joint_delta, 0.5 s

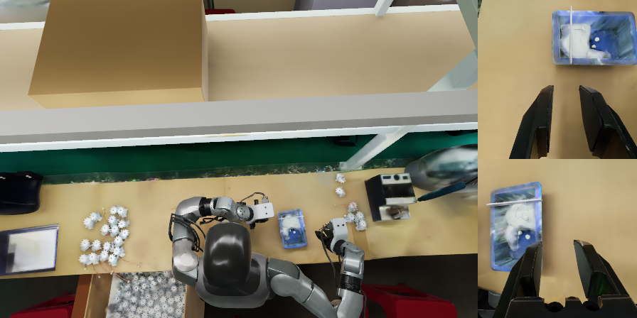R joints 43 -59 -49 -19 59 52 47, 133 -315 92, 48 33 -81, 14 -94 -30, 30. L joints -78 23 -55 -18 -92 70 25, 187 -110 107, 7 -65 -75, -99 -12 1, 23. Camera 44 -20 1141, 33 2 -94, 3 -100 -1

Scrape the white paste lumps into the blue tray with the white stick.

R494500493505499501499499 L502494507502485506519501
